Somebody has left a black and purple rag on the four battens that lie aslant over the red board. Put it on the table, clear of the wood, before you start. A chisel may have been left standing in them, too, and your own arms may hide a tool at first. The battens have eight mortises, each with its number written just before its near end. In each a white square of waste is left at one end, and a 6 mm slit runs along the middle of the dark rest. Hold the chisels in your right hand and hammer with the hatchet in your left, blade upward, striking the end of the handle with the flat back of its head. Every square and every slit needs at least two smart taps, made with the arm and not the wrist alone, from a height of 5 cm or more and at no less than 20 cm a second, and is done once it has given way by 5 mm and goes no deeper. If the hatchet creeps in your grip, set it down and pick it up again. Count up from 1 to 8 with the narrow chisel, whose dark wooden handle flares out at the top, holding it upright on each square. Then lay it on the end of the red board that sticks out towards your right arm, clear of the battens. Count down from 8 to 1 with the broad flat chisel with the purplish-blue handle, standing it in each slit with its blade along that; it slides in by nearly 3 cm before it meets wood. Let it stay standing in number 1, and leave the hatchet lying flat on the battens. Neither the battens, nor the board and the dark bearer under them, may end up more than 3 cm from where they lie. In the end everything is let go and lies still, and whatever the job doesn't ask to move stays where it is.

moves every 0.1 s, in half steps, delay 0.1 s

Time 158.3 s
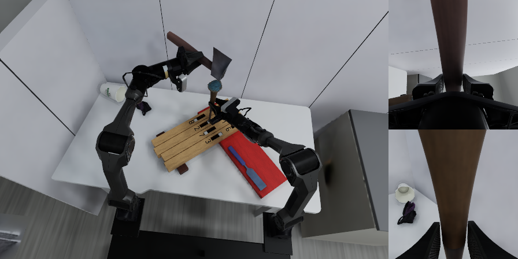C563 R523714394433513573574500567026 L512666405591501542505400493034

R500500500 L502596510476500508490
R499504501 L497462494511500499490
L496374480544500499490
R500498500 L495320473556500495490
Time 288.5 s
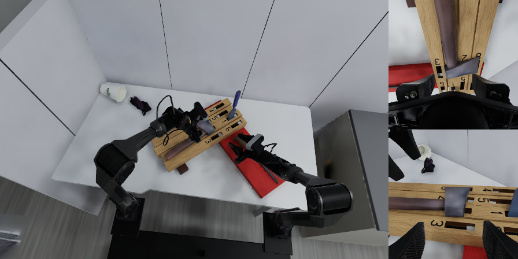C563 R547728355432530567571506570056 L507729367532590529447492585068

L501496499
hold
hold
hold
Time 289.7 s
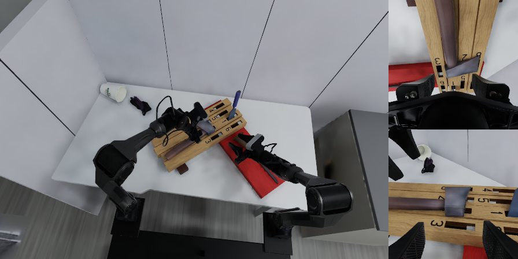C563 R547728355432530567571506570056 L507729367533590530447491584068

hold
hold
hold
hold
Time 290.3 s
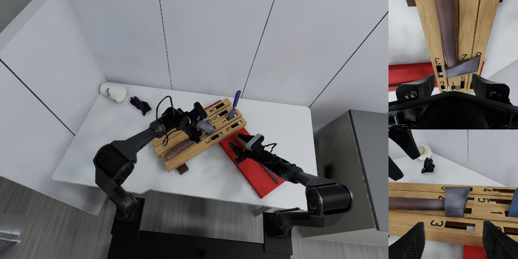C563 R547728355432530567571506570056 L507729367533590530447491584068

done
